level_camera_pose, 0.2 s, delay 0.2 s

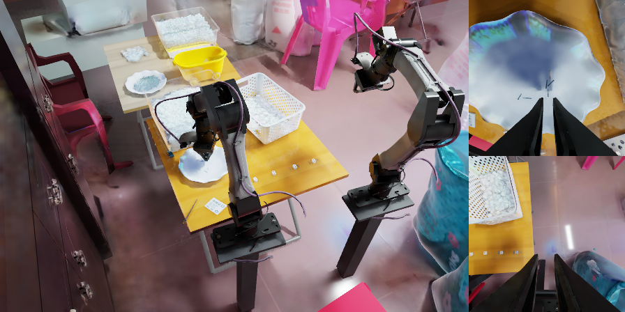R 419 732 1015, -17 87 45, 94 1 34, 23. L -106 958 919, 0 100 0, 17 0 99, 14. Camera 991, 0 72 69, 100 1 0
R605683504483587545594501534023 L473739480500600500517500599014

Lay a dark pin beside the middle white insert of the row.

L474742479501600499518501598013
